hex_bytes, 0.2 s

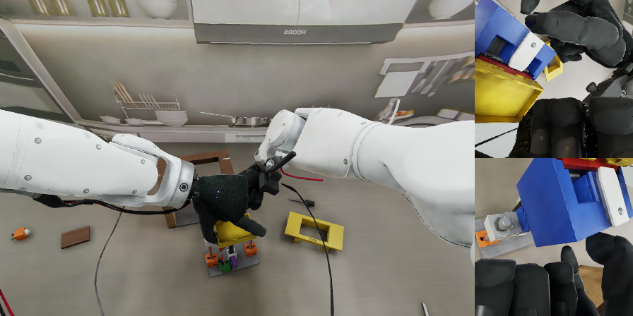R -21 529 377, -75 19 -63, -2 -96 -27, 17, tips -16 -134 176, -16 -165 175, -15 -132 119, 0 -126 108, 13 -127 98. L 1 478 308, 5 100 -1, 97 -5 24, 72, tips -38 109 193, -34 198 191, -9 142 118, 2 139 106, 16 129 87. Camera 694, 1 69 72, 100 -1 0

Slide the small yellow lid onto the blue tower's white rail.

800800800800800800CCF8008008008008008008008008008008008008008008008217FA7FD8007ED8055EE800800800800800800800800800800800800800800800
